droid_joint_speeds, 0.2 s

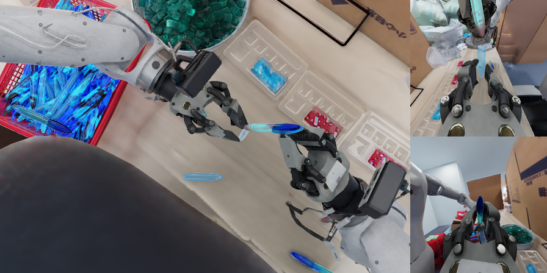R joints -17 -45 -22 -88 -39 -38 -74, 353 -34 340, 6 82 57, 98 7 -19, 14. L joints 36 -41 -5 -89 57 -37 38, 338 29 215, 0 -100 -3, -100 0 0, 13. Camera 193 -13 972, 14 10 -98, 60 -80 0

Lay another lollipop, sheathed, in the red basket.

[0.00, 0.02, 0.02, -0.01, -0.01, -0.01, 0.01, 1.00, 0.00, 0.00, 0.01, 0.02, 0.02, -0.02, 0.01, 1.00]
